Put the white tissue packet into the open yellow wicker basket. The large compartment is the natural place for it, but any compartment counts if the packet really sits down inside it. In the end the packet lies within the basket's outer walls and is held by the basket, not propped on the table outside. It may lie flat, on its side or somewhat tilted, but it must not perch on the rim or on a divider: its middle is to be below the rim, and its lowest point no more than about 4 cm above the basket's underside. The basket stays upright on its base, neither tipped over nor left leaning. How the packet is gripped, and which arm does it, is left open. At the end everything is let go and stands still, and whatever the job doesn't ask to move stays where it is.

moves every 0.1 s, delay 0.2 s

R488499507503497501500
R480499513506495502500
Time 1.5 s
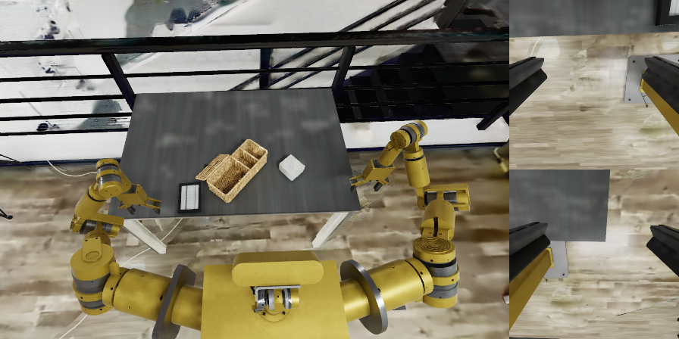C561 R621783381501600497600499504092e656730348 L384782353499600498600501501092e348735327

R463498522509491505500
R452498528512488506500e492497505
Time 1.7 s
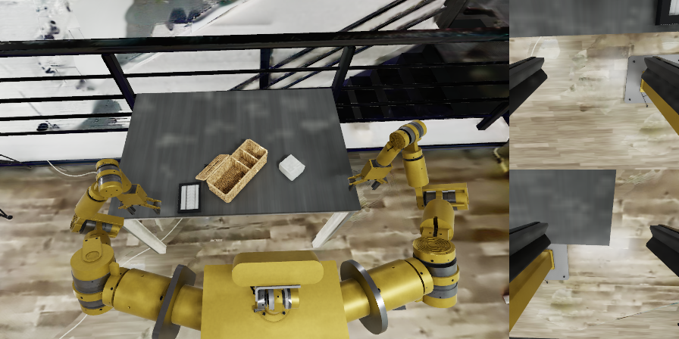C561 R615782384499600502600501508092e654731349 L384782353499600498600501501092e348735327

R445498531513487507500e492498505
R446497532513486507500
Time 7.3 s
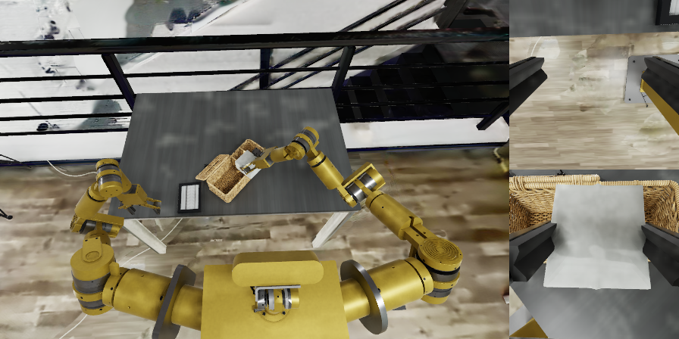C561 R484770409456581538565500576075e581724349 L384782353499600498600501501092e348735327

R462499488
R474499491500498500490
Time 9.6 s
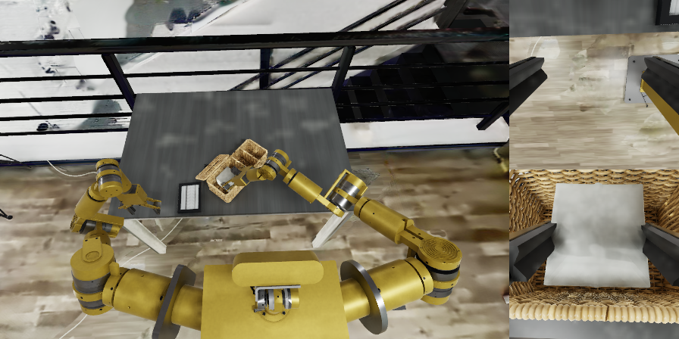C561 R467797404455581536563501578075e572727341 L384782353499600498600501501092e348735327

hold
hold
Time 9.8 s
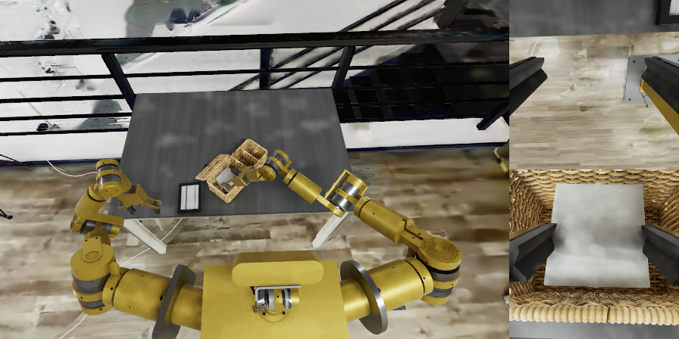C561 R466797404454581536563501578075e572727341 L384782353499600498600501501092e348735327

R501500500500500500516
R501499500500500500516
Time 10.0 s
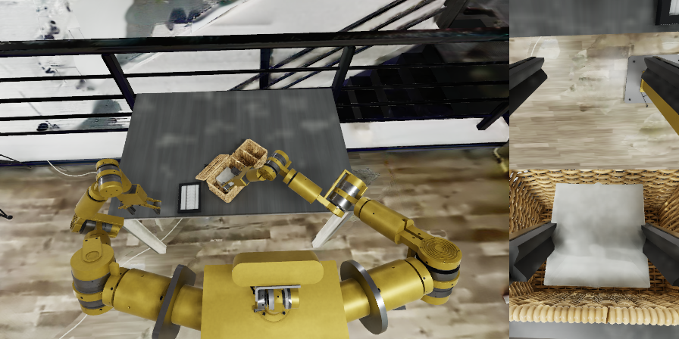C561 R467797404455581536563501578075e572727341 L384782353499600498600501501092e348735327

R505492496500500500514
R508484493
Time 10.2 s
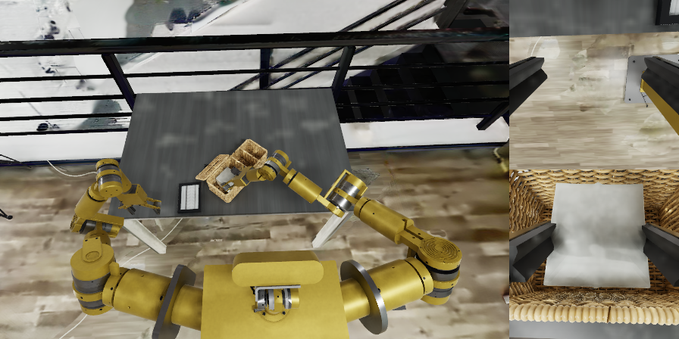C561 R467797403455582536563501578086e572727341 L384782353499600498600501501092e348735327

R511479493
R512477492
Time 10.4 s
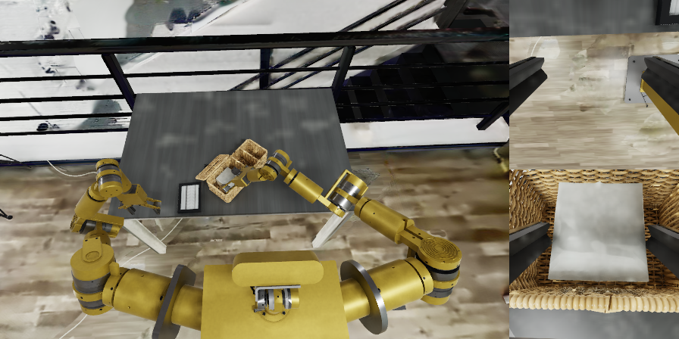C561 R468794402455582536563501578090e574728342 L384782353499600498600501501092e348735327

R512467492
R512457491
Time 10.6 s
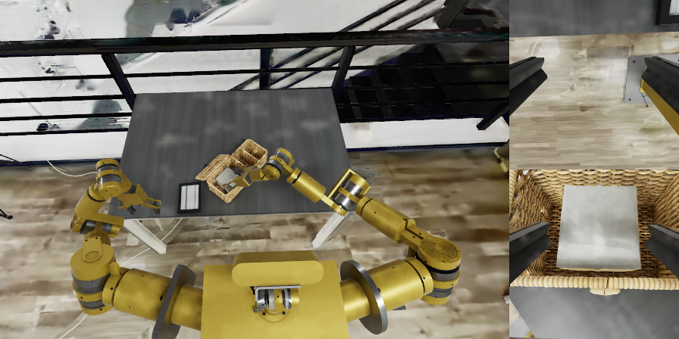C561 R471789399455582536563501578090e576728344 L384782353499600498600501501092e348735327

R510455494e508481514
R508456495e506479513
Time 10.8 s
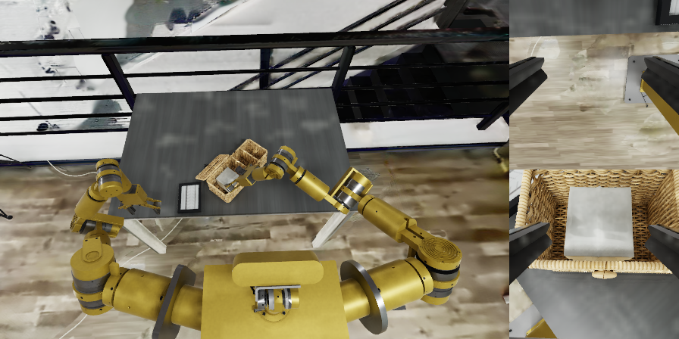C561 R474781397455582535563501578090e578726346 L384782353499600498600501501092e348735327

R506466499
R504478499
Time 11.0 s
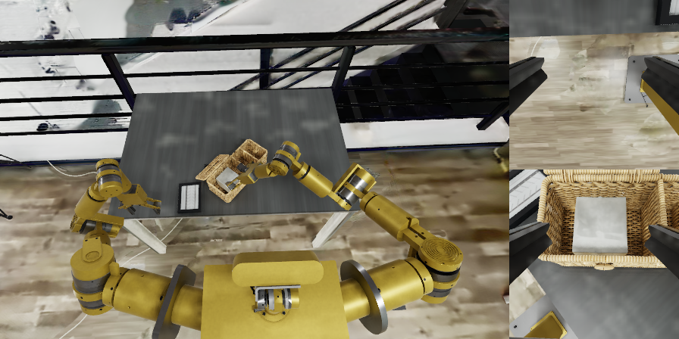C561 R476773395455582535563501578090e579723348 L384782353499600498600501501092e348735327

R502490499
R500497500
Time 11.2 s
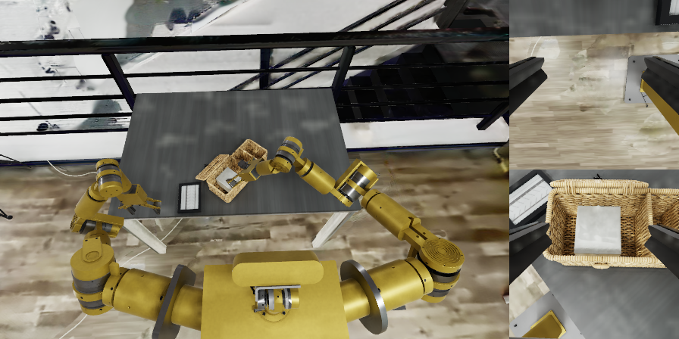C561 R477768395455582536563501578090e579721349 L384782353499600498600501501092e348735327

hold
hold
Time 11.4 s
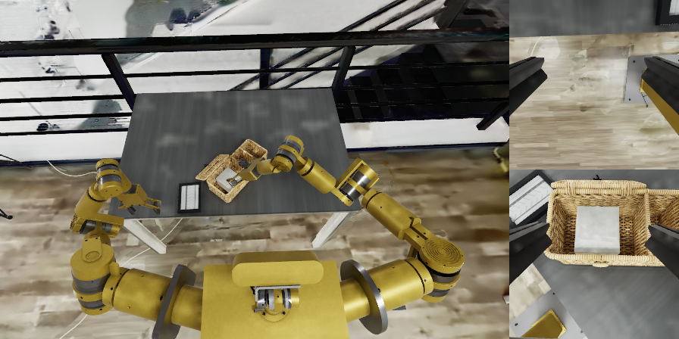C561 R477767395455582536563500578090e579720350 L384782353499600498600501501092e348735327

hold
hold
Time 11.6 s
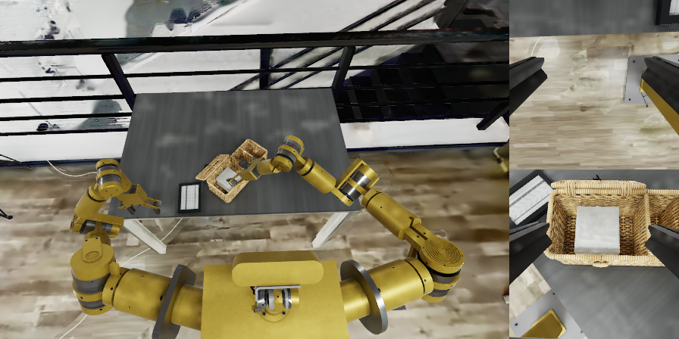C561 R477767395455582536563500578090e579720350 L384782353499600498600501501092e348735327

hold
hold
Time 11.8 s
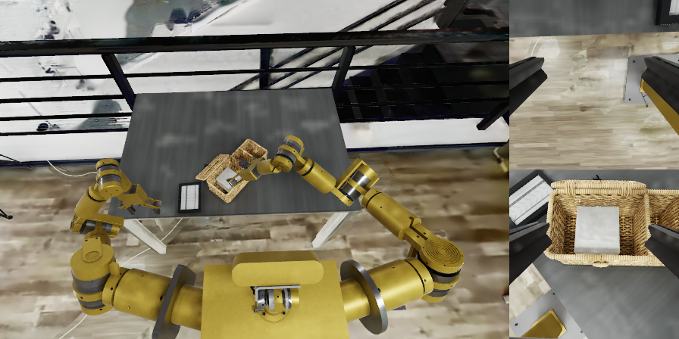C561 R477767395455582536563500578090e579720350 L384782353499600498600501501092e348735327

hold
hold
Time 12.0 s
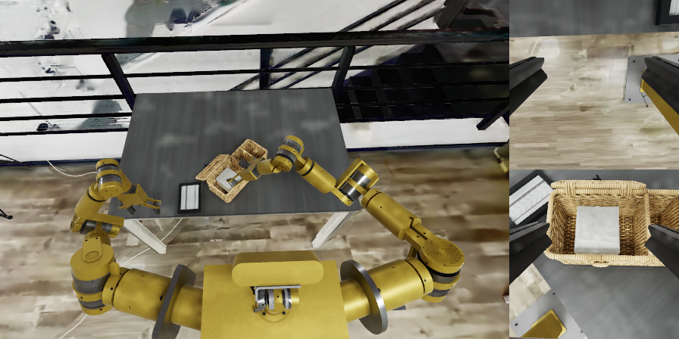C561 R477767395455582536563500578090e579720350 L384782353499600498600501501092e348735327

hold
hold
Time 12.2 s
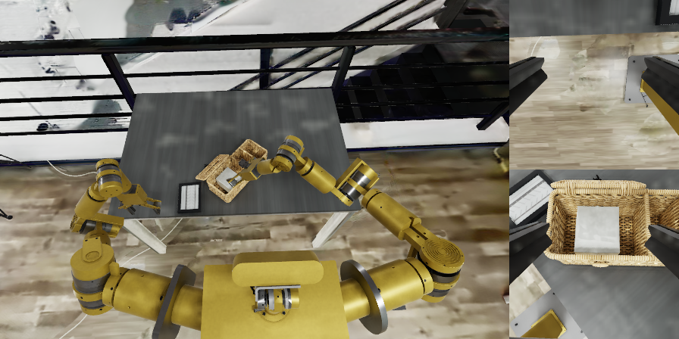C561 R477767395455582536563500578090e579720350 L384782353499600498600501501092e348735327

hold
hold
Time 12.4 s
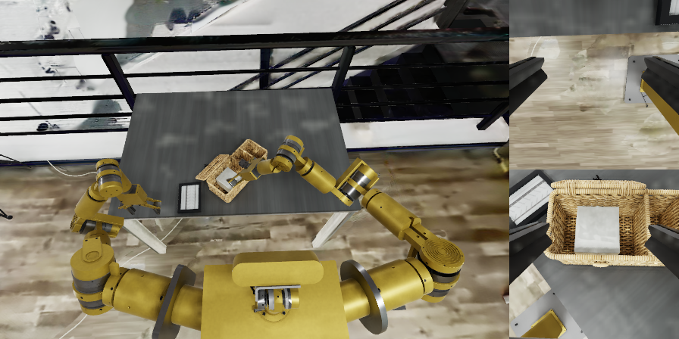C561 R477767395455582536563500578090e579720350 L384782353499600498600501501092e348735327

done
